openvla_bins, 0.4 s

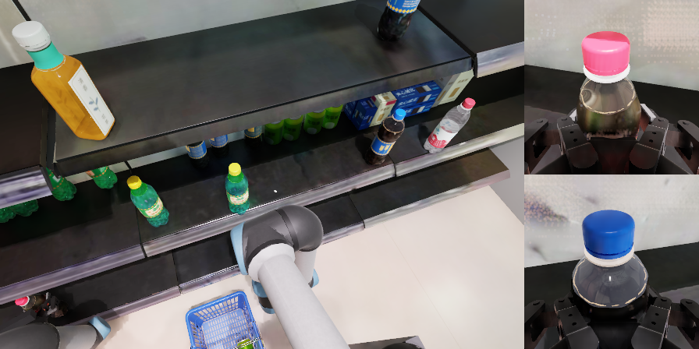R -26 222 1189, -12 -47 88, 99 -10 8, 59. L -789 449 1038, -47 -36 81, 85 -45 29, 59. Camera 1279, 1 -53 -85

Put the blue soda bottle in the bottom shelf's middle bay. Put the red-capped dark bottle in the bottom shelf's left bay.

128 128 128 128 128 128 78 128 128 128 128 128 128 76
